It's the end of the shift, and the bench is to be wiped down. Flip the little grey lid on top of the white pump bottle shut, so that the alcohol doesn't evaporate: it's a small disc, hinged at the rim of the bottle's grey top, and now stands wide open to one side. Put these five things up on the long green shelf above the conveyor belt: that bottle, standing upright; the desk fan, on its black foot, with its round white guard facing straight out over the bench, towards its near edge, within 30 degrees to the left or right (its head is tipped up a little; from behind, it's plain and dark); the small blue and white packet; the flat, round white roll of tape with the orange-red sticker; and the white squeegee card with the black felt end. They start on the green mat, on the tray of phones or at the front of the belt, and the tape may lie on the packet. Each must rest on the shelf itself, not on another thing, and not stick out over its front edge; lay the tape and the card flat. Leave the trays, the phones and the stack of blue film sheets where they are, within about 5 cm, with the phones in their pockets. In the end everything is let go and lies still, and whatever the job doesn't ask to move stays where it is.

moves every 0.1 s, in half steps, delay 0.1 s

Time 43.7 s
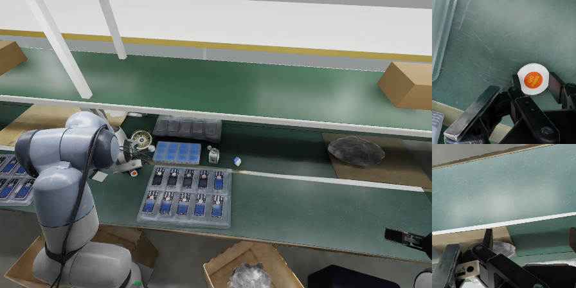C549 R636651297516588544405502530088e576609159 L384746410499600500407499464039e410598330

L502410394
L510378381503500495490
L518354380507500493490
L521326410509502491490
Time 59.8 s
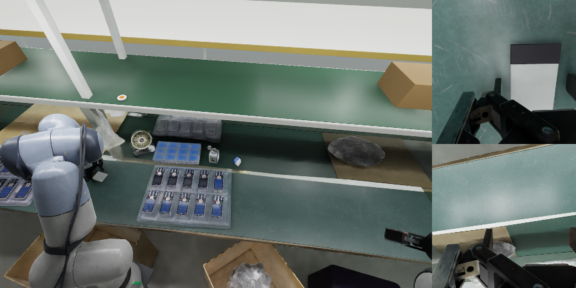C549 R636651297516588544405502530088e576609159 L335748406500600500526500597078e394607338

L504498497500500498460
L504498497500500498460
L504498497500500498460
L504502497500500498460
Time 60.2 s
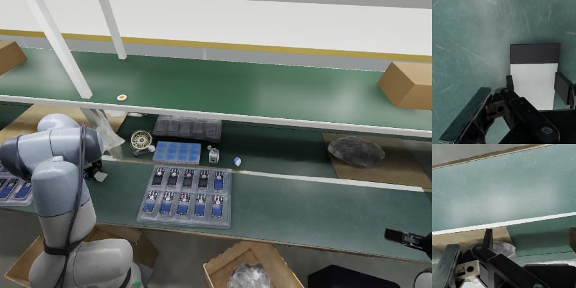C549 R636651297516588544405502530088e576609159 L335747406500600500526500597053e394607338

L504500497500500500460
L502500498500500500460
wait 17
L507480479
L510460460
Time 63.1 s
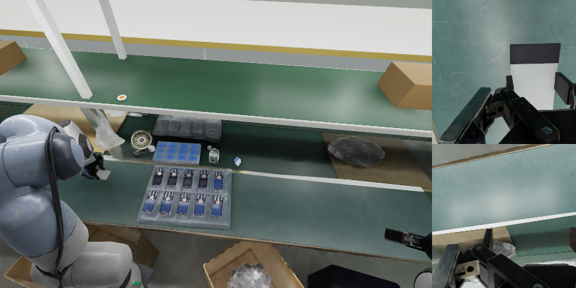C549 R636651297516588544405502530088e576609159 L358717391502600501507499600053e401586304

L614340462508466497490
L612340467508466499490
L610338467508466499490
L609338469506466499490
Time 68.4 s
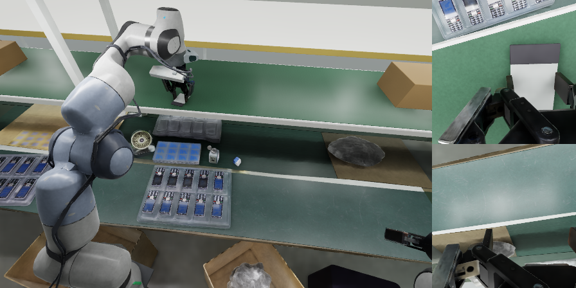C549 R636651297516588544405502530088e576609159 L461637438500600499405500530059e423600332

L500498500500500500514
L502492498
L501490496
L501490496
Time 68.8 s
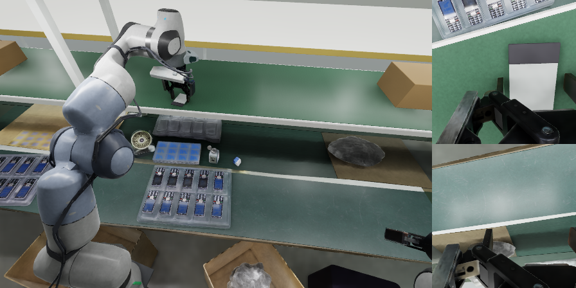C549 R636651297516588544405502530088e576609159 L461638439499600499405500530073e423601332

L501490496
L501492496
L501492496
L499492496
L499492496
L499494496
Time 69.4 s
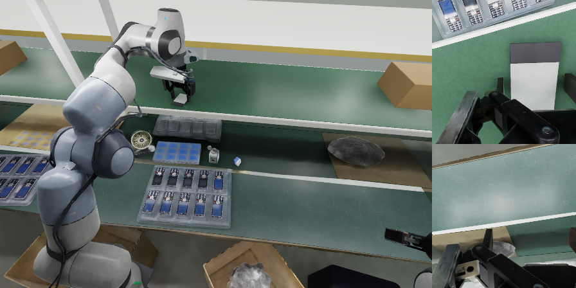C549 R636651297516588544405502530088e576609159 L462637439500600499405500530073e423601332

L499496496
L499498494
L499498494
L499498494
L499498496
hold
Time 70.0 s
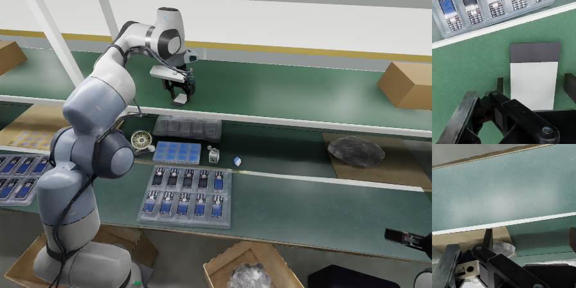C549 R636651297516588544405502530088e576609159 L462637439500600499405500530073e423600332

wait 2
L496478486
L492456475
L497436440502502498500
L507426412506504497500
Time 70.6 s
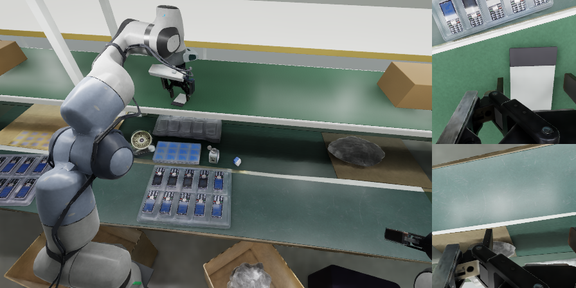C549 R636651297516588544405502530088e576609159 L461633436499600499405499530073e422598328

L527448370509510495500
L540480338511512494500
L547512317513514494500
L543534307514516496500
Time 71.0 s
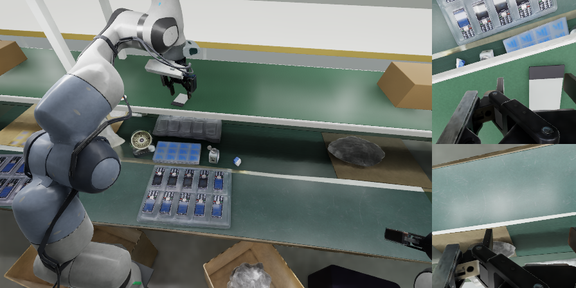C549 R636651297516588544405502530088e576609159 L468623419502600504406501535073e421589311

L541566316517516495500
L541590330521518493500
L539632373524518488500
L537662409528520484500
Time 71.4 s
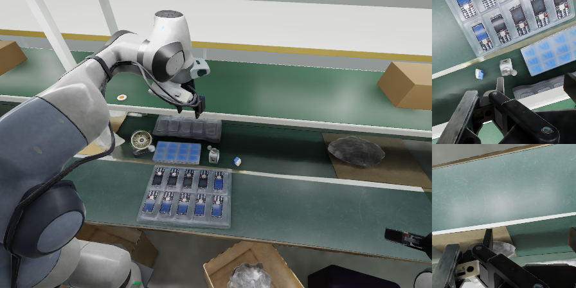C549 R636651297516588544405502530088e576609159 L478630394505599513409500542073e418582284

L528684455528518484500
L524692486528516482500
L523688505526516484500
L526682514526516484500
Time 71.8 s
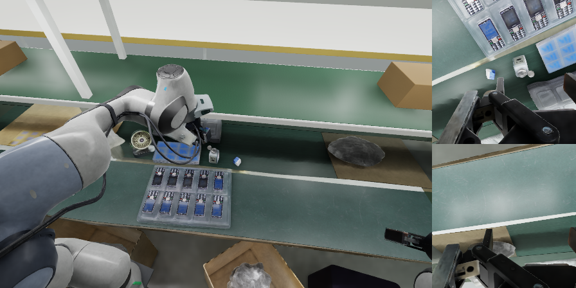C549 R636651297516588544405502530088e576609159 L484657390514596525413500548073e416582271

L531676518526516484500
L538674523524518482500
L541676532524518482500
L545680542524518482500
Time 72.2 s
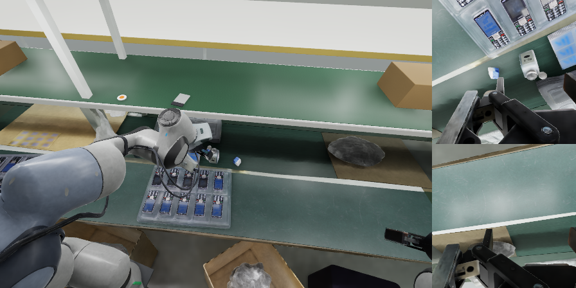C549 R636651297516588544405502530088e576609159 L487682392523590537416500554073e418582277

L544678562524508484500
L544654564518502483500
L536630565516498487500e573544661
L532616592519478489510
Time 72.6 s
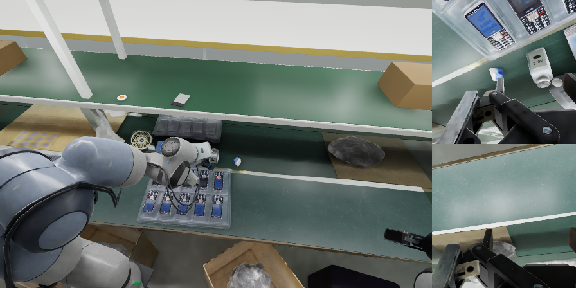C549 R636651297516588544405502530088e576609159 L491704398531584545417501556073e425585297

L532606618523460492510
L531588635525454494513e670598591
L528578641528456498500
L519564625522466501505
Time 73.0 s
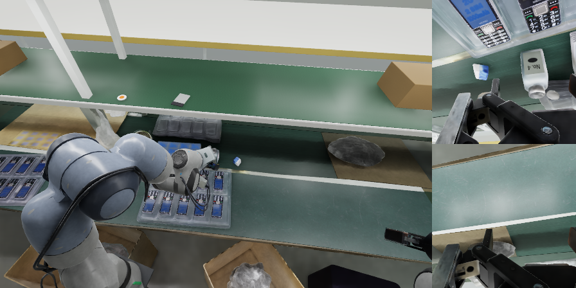C549 R636651297516588544405502530088e576609159 L495717411526578557408502538086e440593311

L508546606518472499500
L501526573514482500500
L497510547510488500500
L494502527508492501500
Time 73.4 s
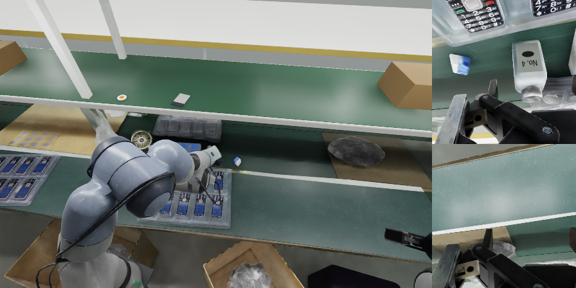C549 R636651297516588544405502530088e576609159 L497723422520575563404501529088e452602316

L495500517506496501500
L494502513506496501500
L492502513504496501500
L494504511
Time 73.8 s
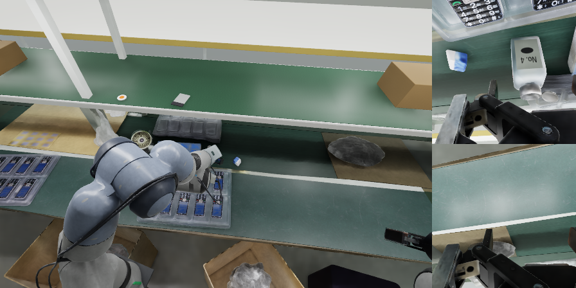C549 R636651297516588544405502530088e576609159 L497722423519574565404501527088e453603316

L496506511
L499504508
L501504504
hold
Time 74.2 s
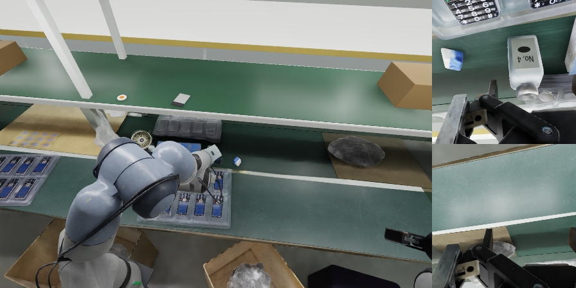C549 R636651297516588544405502530088e576609159 L496723424518573566403500526088e454604317

hold
hold
L498496500
hold
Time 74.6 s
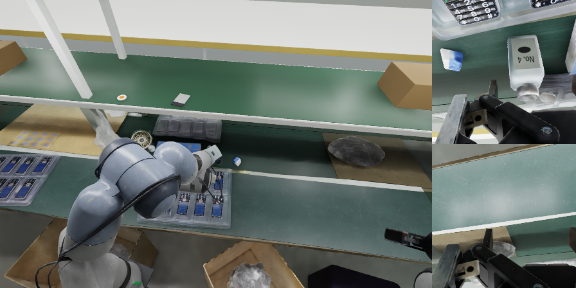C549 R636651297516588544405502530088e576609159 L496723424518573566404500526088e455605317

hold
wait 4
L504516512
L508534527
L513552545
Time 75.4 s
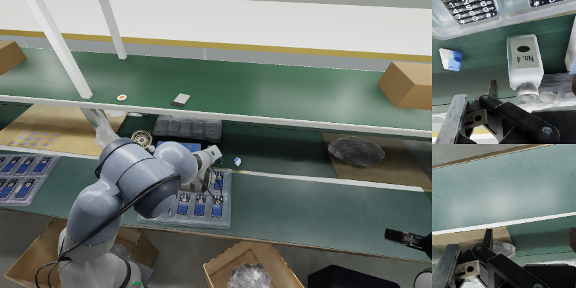C549 R636651297516588544405502530088e576609159 L496723425518573566404499527088e456606318

L519570558500498500500
L522578563
L526582565
L527572557
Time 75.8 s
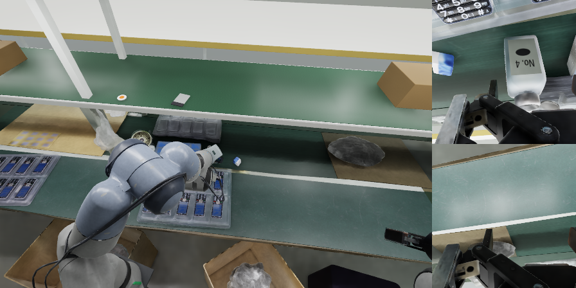C549 R636651297516588544405502530088e576609159 L497730431516573567403498525088e458612322

L524560549
L519542533
L515528520497502494500
L514518510497502494500
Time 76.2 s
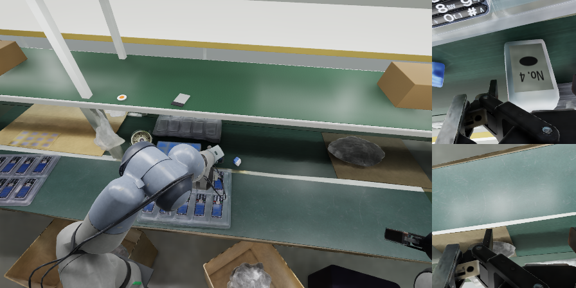C549 R636651297516588544405502530088e576609159 L499737437515572567403497525088e461619327

L511512504497502494500
L509512503497500494460
L510512500497500494460
L508510501497500496460
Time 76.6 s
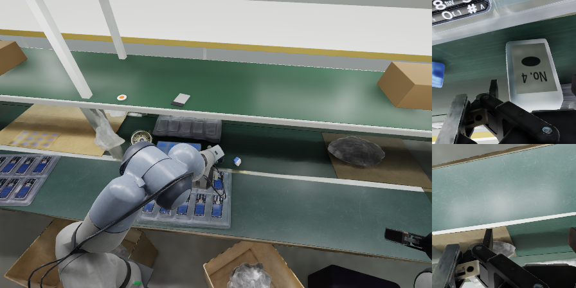C549 R636651297516588544405502530088e576609159 L499737437516573567403498525071e461619328

L506510501498502498460
L504506501498502498460
L502506502498500500460
L502506500498500500460
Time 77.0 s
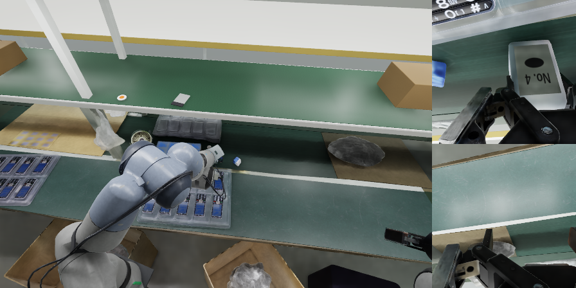C549 R636651297516588544405502530088e576609159 L500737438517573566403499526052e460619329

L502506500498500500460
L502506500
L502506500
L502506500
L502506500
L502506500
L502506500
L502506500
L502506500
L502506500
L502506500
L502506500
L502506500
L502506500
L502506500
L502506500
L502506500
L502506500
L501480496
L501452492
L507412479498502500490
L513372464500504500490
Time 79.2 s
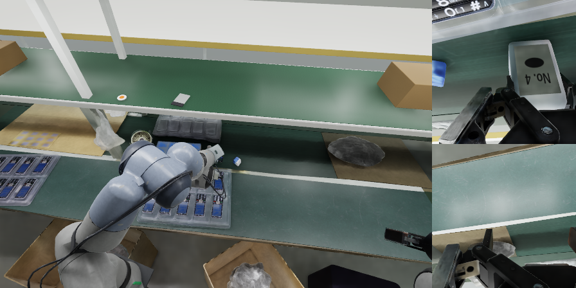C549 R636651297516588544405502530088e576609159 L500736438517574566403499526052e460617327

L533350424498516500490
L545346384496526501490
L551358346492536503490
L548370327490540503490
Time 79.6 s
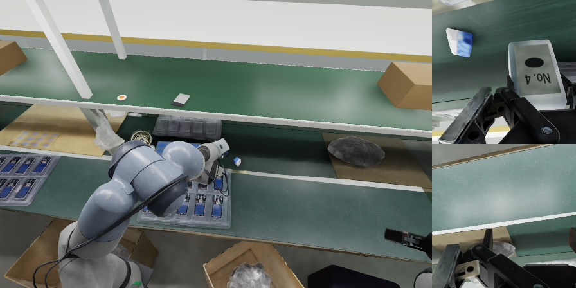C549 R636651297516588544405502530088e576609159 L511718431524573564407500536052e457607317

R481510519494486499493 L547388317491546507490
R461518538490474500493 L547402315489552508490
R424536572479450497479 L545422317488566512490
R433532567482458499485 L522444363491552509490
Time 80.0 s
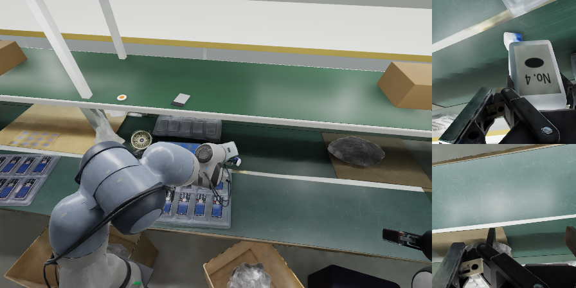C549 R632652299513589543402504521081e580607161 L523706407536578552418500557052e448595306

R415540590474444500486 L515450374492558511490
R442526572480460501500 L499458411497544509490
R425534590476446500486 L513464387496560513490
R407544605472436500486 L526466363494572513490
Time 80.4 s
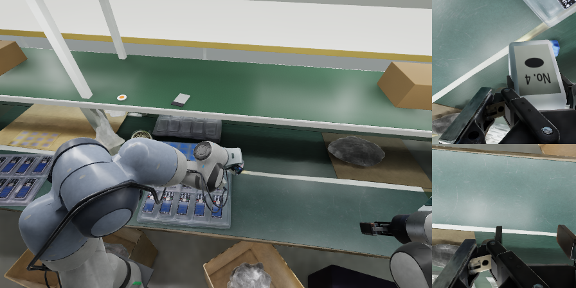C549 R621657309506593536400507497067e590598170 L528702393543582538435499576052e438589302

R381554619465422499472 L533468343493584509490
R366564630462414500485 L532466339492590503490
R369566621464412505476 L525466357497592494490
R377564610470412513489 L517468374498592486490
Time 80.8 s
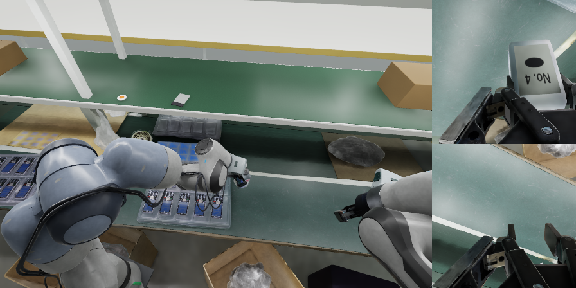C549 R602665324496597522410506457039e598587189 L535702371549586511474502596052e434587299

R404552584486416528485 L513472389499592480490
R423538562498422543493 L514474395499592478490
R436528542508424553490 L517474396498592476490
R440520529513426559494 L519474396498590474490
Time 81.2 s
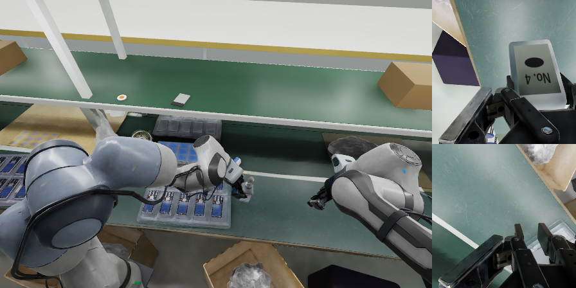C549 R588673335472595511436490424023e602582211 L536702356553583483522506597052e431586298

R435518524513428561490 L520476396496590472490
R431520525513428559494 L523482399496588472490
R427526527515428558490 L525488411496580476490
R428530531515426556494 L523496426497572478490
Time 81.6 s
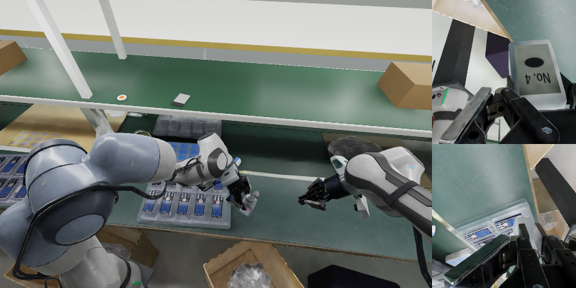C549 R580675335444583504468483407014e603582221 L537700342549578460558505581052e432586299

R428536535515426556490 L522500446498556484490
R431538537515428556494 L520500459498544486490
R437540536514434552492 L518496475500528488490
R442540533513440549500 L516492483500518490490
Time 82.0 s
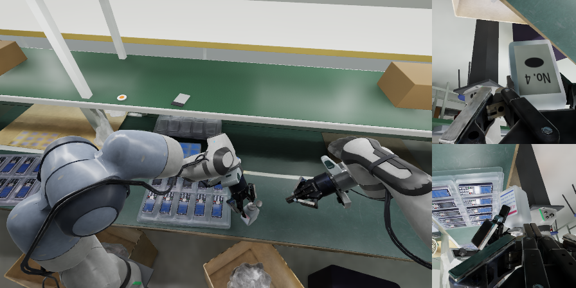C549 R568679337423561482514489402003e597586244 L539701334540574446578503562052e435588303

R445540523509460533500 L512490488501510492490
R443536511505478519500 L510488488501508494490
R445526500502490510500 L508490489501508494490
R450512491501496508500 L508490489501508494490
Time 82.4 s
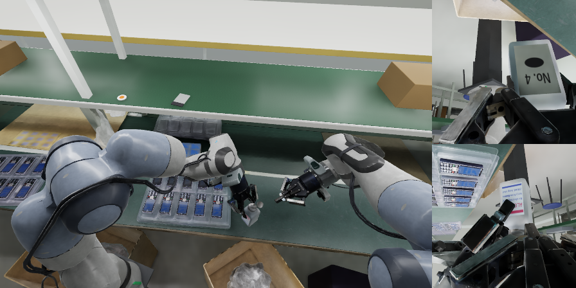C549 R560687339420552470532494405000e592592259 L539701334539574445580503561052e436589304

R467502495503500506500 L509490491501506494490
R481500497 L505494493
R490502500503504504500 L503496495
R492502499503506504500 L502498498
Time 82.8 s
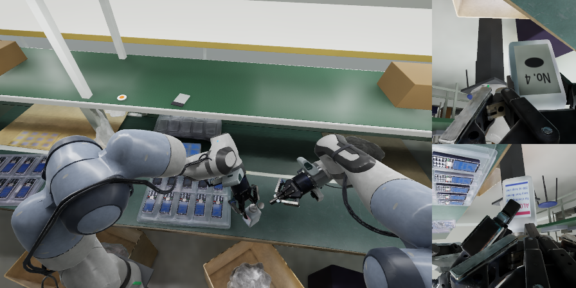C549 R557687338420551468534494406000e591593260 L540700333539573445581500558052e436589304

R492502499503506504500
R492502499503504504500
R493502497
R495498497
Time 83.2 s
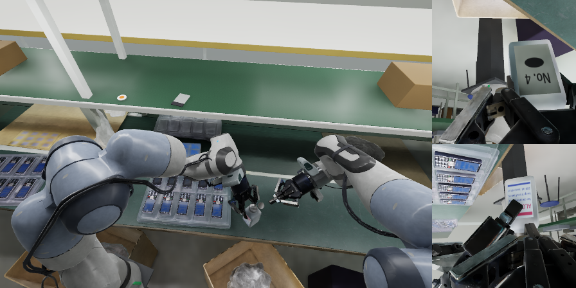C549 R556687339419551469533495406000e591593259 L540700333539573445582500558052e436589304

R495496497
R498496498
R498494498
R500494498
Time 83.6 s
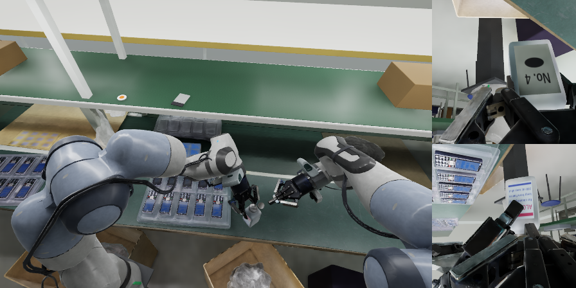C549 R556687339419550470532495405000e591593259 L540700333539573444581500558052e436589304

hold
hold
hold
hold
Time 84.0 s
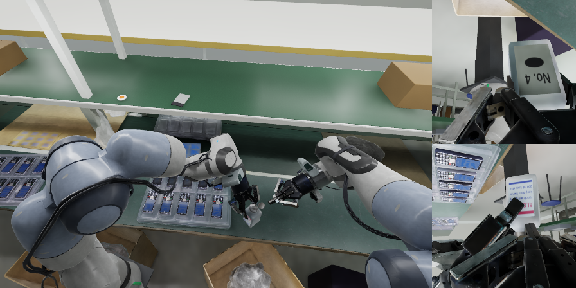C549 R556686338419550470532496405000e591592258 L540700333540573444581500558052e436589304

hold
R489504496
R477506493
R466506489
R459504486
R460498488
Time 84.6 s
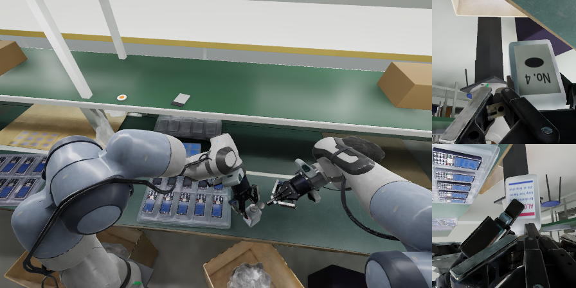C549 R552688337419551470533496406000e591592258 L540700333540573444581500558052e436589304

R464492487
R466486489
R468484491
R469482493496506501500
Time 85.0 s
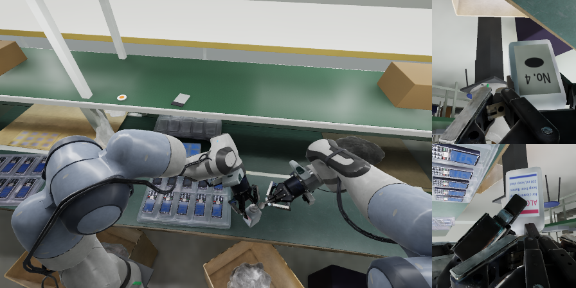C549 R547688335419551470534497406000e590591256 L540700333540573444581500558052e436589304

R469482493496504501500
R466482491496504501500
R466482491 L502496500
R471480492 L504494499
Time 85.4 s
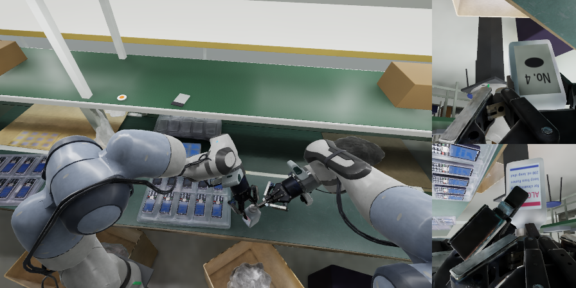C549 R544686335419551470533497406000e590590254 L540700333540573444581500558052e436589304

R472476492 L504494499
R477480493 L504494501
R479482495 L504496501
R481486495 L504496501
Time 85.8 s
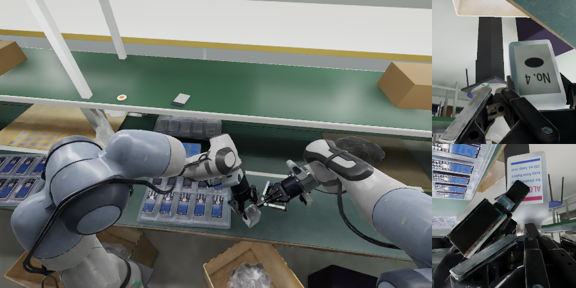C549 R543685334419551471532498405000e590589252 L540700333540573444581500558052e436589304

R481490495494500501500
R481490495494500501500
R481490495494500501500
R481490495
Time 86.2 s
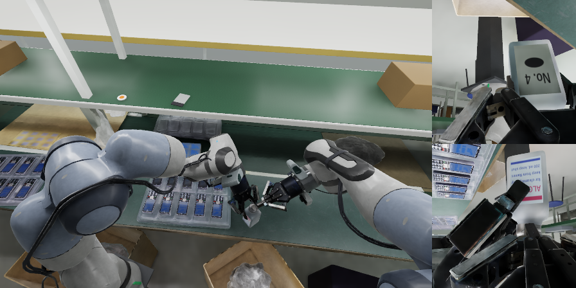C549 R543685334419551471532497405000e590589252 L540700333540573444581500558052e436589303

R481490495
R481492495
R483492495
R483492495
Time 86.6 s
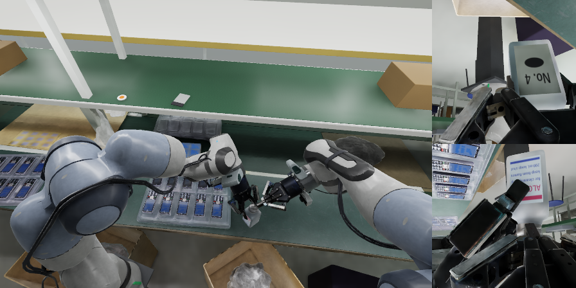C549 R543684334419551471531496405000e591589252 L540700332540573444581500558052e435588303

R483492495
R483492495
R483492495
R483492495
R483492495
R483492495
R507488505
R532484513
R569484530 L502472512500494500490
R604484545 L501446522500488500490
R613526578497512494514 L496398539500478502490
R609574603496522488510 L488362554500470502490
R583624619495530483520 L481334562498466502490
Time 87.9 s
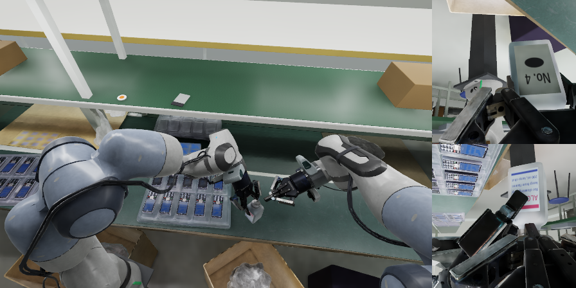C549 R555682341417551477525497403012e592591255 L543689337545573449576498565052e432587300

R556654631495536481508 L473322565496466503490
R536664642495538479520 L471322565496466503490
R527662648495540479512 L472330567497466505490
R514646658495542479521 L474336569497466507490
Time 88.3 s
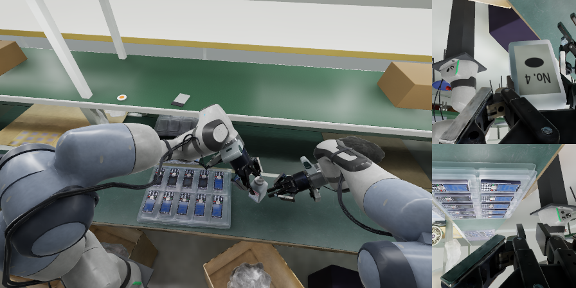C549 R559702359419558495503495400030e590597266 L542660346556571458562497578052e423583292

R507634665495544481511 L474342571497468509490
R494618671497544480520 L473346575498468510490
R482608677497542480511 L474348579500468510490
R469594681497542478520 L474348581500466512490
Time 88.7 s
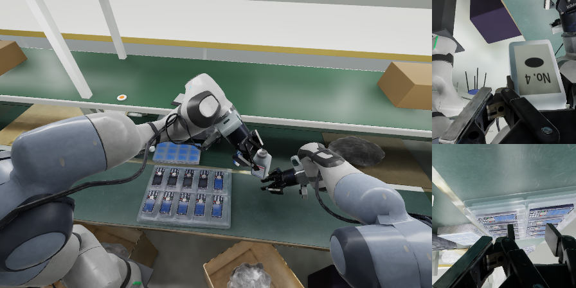C549 R557717381425565513478494403050e585607276 L541633355564570468547498588052e418582288

R458584687499542478511 L474348583500466512490
R452576687499540480518 L479364598498464512490
R448574686499540480509 L481378616498462512490
R455570671500534484514 L488430646498462512490
